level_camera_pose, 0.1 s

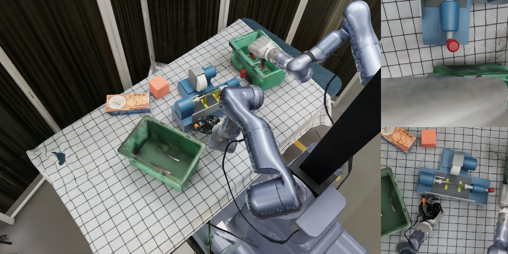R 288 858 859, -4 100 8, -49 -9 87, 36, tips -13 92 122, -28 122 144, -27 72 89, -41 85 76, -54 84 63. L 36 1002 617, -88 41 24, 48 74 47, 18, tips 0 100 109, 18 120 135, 22 85 85, 38 88 75, 62 88 84. Camera 1081, 0 85 53, 100 0 0
R572715465496600508451491587036t500500500i500500500m500500500r500500500l500500500 L509750404412541524548574547018t500500500i500500500m500500500r500500500l500500500

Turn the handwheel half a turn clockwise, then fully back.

R572715465496600508451491587043t500501499i500499500 L508752404412541524548574547000
